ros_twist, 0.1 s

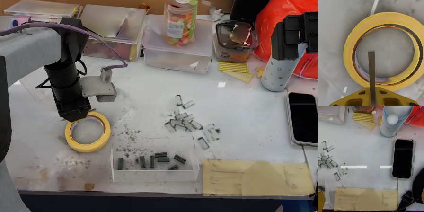R 275 -273 313, 49 0 -87, 1 -100 1, 94. L 310 174 64, 1 0 -100, -93 -36 -1, 3. Camera -119 -1 707, 58 -2 -82, -2 -100 2

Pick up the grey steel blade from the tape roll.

right_twist: {linear: {x: 0.000, y: 0.000, z: 0.000}, angular: {x: 0.00, y: 0.00, z: 0.00}}
right_gripper: {position: 0.094}
left_twist: {linear: {x: 0.101, y: -0.107, z: -0.007}, angular: {x: 0.02, y: 0.02, z: -0.48}}
left_gripper: {position: 0.000}
